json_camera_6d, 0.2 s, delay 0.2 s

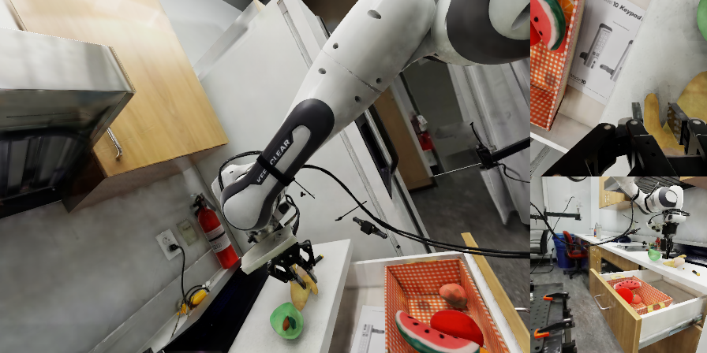R 109 264 548, 62 78 11, -78 59 21, 27. Camera 378, -44 -90 -8
{"arm": {"position": [0.109, 0.264, 0.548], "rotation": [-0.099, 0.218, -0.971, -0.778, 0.591, 0.212], "gripper": 0.027}}

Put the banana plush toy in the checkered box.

{"arm": {"position": [0.123, 0.283, 0.551], "rotation": [-0.108, 0.211, -0.972, -0.792, 0.573, 0.212], "gripper": 0.027}}
